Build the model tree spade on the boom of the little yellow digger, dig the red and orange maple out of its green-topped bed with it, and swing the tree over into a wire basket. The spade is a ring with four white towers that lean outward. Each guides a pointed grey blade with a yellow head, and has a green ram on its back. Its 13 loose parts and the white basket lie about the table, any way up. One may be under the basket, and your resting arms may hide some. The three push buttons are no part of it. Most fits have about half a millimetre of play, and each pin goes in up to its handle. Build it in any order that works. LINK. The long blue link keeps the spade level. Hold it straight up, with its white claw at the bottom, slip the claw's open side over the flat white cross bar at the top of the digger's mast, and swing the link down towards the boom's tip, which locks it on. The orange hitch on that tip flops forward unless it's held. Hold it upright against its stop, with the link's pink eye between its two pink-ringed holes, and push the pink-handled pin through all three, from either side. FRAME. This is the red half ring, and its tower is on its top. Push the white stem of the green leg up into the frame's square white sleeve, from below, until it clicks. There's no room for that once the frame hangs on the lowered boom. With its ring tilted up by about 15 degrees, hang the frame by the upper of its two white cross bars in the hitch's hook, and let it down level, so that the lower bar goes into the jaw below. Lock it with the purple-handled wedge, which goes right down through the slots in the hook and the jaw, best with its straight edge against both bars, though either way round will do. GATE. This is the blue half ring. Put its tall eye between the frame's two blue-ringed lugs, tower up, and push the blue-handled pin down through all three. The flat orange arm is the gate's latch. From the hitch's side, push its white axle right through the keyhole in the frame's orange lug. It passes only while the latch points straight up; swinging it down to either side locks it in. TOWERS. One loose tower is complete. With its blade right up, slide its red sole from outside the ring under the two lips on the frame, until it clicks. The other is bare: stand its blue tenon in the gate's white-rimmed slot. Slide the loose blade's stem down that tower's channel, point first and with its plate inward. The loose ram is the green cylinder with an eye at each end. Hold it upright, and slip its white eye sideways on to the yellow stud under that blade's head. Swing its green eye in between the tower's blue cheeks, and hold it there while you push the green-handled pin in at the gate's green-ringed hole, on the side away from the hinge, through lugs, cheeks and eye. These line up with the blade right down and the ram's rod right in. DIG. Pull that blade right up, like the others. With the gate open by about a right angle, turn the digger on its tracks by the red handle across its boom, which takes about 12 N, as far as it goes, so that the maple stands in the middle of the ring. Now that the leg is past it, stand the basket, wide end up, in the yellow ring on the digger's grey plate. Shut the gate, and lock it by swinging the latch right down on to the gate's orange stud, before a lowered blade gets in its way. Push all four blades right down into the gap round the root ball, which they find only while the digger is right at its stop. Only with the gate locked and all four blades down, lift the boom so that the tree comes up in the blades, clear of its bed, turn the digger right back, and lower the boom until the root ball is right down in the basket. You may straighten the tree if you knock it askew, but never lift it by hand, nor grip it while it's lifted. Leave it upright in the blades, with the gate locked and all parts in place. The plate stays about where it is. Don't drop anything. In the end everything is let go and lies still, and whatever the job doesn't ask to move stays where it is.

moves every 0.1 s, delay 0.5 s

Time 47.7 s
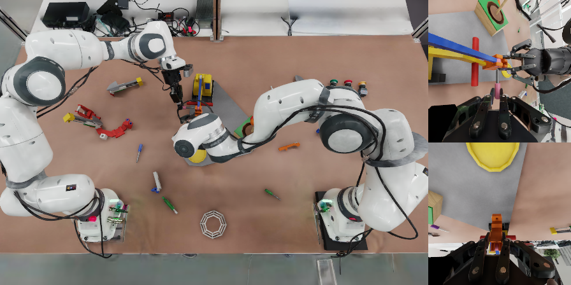C570 R474732371507571570400501510031e575630314 L455728375520574436492436424013e371626339

R500502502 L507501501
R500502502 L507501501
R500502502 L507501501
R500502502 L507501501
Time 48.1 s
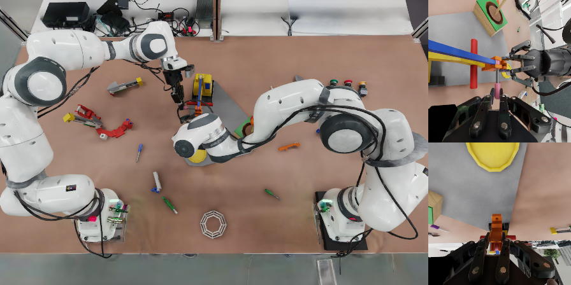C570 R474732371507571570400501510031e575630314 L456728375520574436491436424013e371626339

R500502502 L506501501
R500502502 L505501500
R500502502 L503501500
R500502502
R500502502
R500502502
R500502502 L498500499
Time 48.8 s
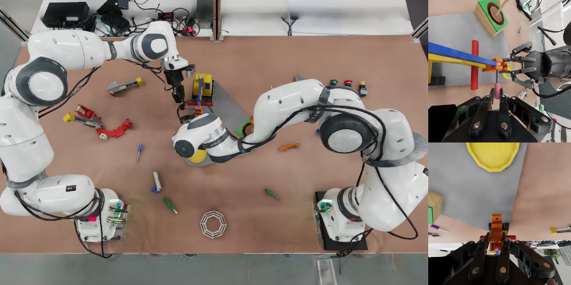C570 R474732371507571570400501510031e575630314 L458728375520574436493436424013e372626340

R500502502 L498500499
R500502502 L498500499
R500502503 L498500499
R500502502 L498500499
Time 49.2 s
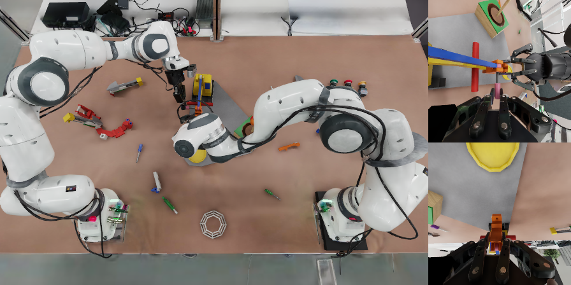C570 R474732371507571570400501510031e575630314 L458728376520574436493436424013e372627340

R500502502 L498500499
R500502502 L498500499
R500502502 L498500499
R500502502 L498500499
R500502502
R500502502
R500502502
R500502502 L502500499
R500502502 L505499499
R500502502 L508499499
R500502502 L512499499
R500502502 L515499499
R500502502 L518499499
R500502503 L517499499
R500502502 L517499499
R500502502 L517499499
R500502502 L516499499
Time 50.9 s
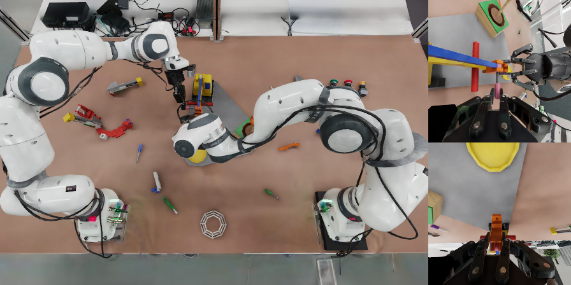C570 R474732371507571570400501510031e575630314 L459728375520574436493436424013e373627340

R500502502 L517499499
R500502503 L519499499
R500502503 L517500499
R500502502 L516500499
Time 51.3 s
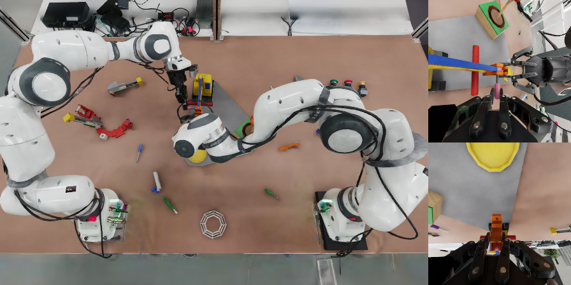C570 R474732371507571570400501510031e575630314 L461728375520575437493437423013e374627340

R500502503 L513500499
R500502503 L512500499
R500502502 L511499499
R500502503 L510500499
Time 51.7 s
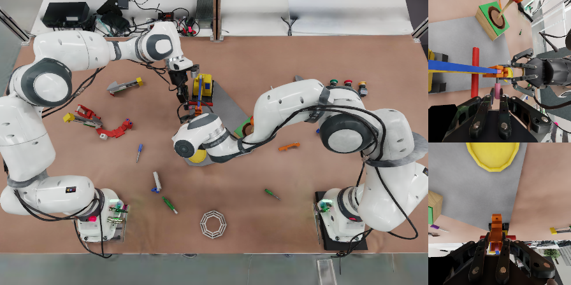C570 R474732371507571570400501510031e575630314 L463728375520575437493437423013e375627340

R500502502 L507500499
R500502502 L503500500
R500502503
R500502503
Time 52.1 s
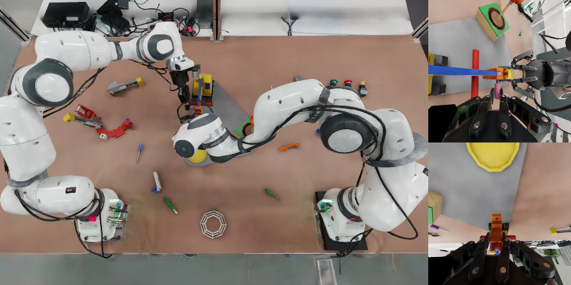C570 R474732371507571570400501510031e575630314 L464728375520575437493437423013e375628340

R500502503
R500502503
R500502503
R500501501 L501500500
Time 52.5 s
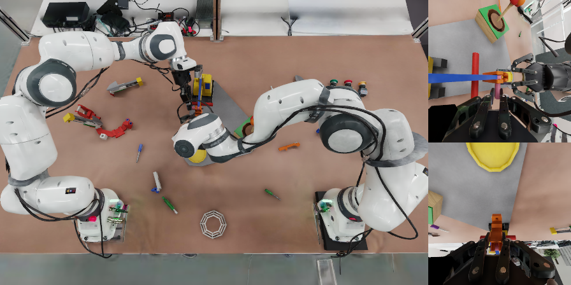C570 R474732371507571570400501510031e575630314 L466728375520574436493436424013e376629341

R500501500500500500490 L500500500
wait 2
R500501500500500500514 L500500500501500500514
R500501500500500500511 L500500500501500500513
R500501500500500500511 L500500500501500500513
R500500500500500500506 L499500501501500500505
R500499498 L495501503
